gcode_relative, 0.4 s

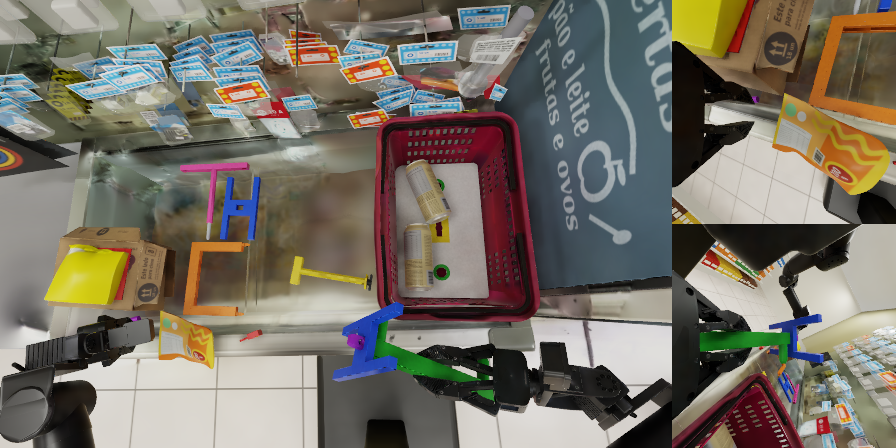R 191 -70 239, 8 96 -27, 90 -18 -39, 29. L 235 620 67, 4 24 -97, -98 -20 -9, 34. Camera 296 -6 882, 24 12 -96, -1 -99 -13

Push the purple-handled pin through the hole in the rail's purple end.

T1 G91 G1 X0.0 Y0.0 Z0.0 A0.0 B0.0 C0.0 S0.0
T2 G91 G1 X22.7 Y27.8 Z-12.1 A-0.4 B-10.5 C-3.1 S31.2
